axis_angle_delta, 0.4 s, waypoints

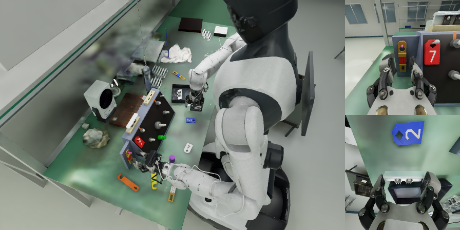R 256 -172 44, -2 8 -100, 97 26 0, 100. L 385 326 133, 99 7 12, 7 -100 0, 35. Camera 48 628 995, 26 -56 -79, -91 -41 0

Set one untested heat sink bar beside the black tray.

right position: 0.1 0.1 -0.6; rotation: 0.47 -0.59 0.66 0.2; gripper: 5.9
left position: -0.1 -0.1 -0.1; rotation: 0.17 0.97 -0.16 0.2; gripper: 3.6
